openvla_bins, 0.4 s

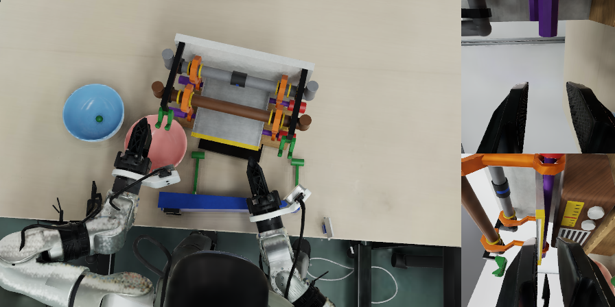R 39 18 820, -26 -96 10, 3 10 99, 16. L -161 -50 830, 24 -93 27, -2 28 96, 31. Camera 940, 0 -26 -97

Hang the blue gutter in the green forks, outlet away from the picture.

129 130 128 128 128 128 49 128 128 128 128 128 128 98
